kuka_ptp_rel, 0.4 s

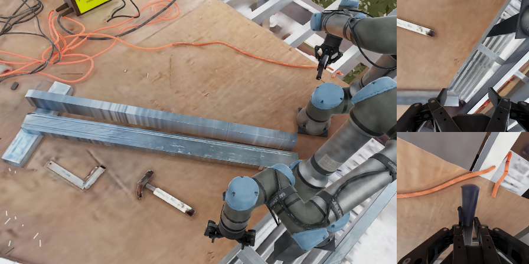R joints -167 -82 -132 -75 100 24, -26 -537 93, 7 34 -94, -98 21 1, 27. L joints -49 -68 -122 -70 99 -226, 339 420 253, 0 19 -98, -100 5 0, 88. Camera 393 636 1287, 9 -50 -86, -99 -17 0

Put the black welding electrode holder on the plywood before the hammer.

R: PTP_REL {A1 16.16, A2 -3.16, A3 5.24, A4 0.84, A5 1.47, A6 9.33}
R: GRIP(0.2)
L: GRIP(87.3)
